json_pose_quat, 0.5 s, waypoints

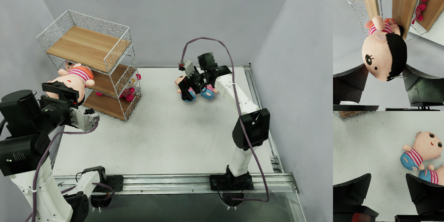R 407 -113 202, 33 56 -76, 82 -56 -6, 86. L 196 331 475, 88 -13 -46, -43 19 -88, 77. Camera -156 7 968, 51 -1 -86, -1 -100 0
{"right": {"position": [0.407, -0.113, 0.202], "rotation": [0.187, -0.833, -0.429, -0.296], "gripper": 0.086}, "left": {"position": [0.196, 0.331, 0.475], "rotation": [0.366, -0.516, 0.681, -0.369], "gripper": 0.077}}

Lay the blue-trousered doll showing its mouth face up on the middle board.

{"right": {"position": [0.440, -0.127, 0.184], "rotation": [0.113, -0.892, -0.312, -0.308]}, "left": {"position": [0.263, 0.348, 0.534], "rotation": [0.417, -0.470, 0.646, -0.434], "gripper": 0.036}}
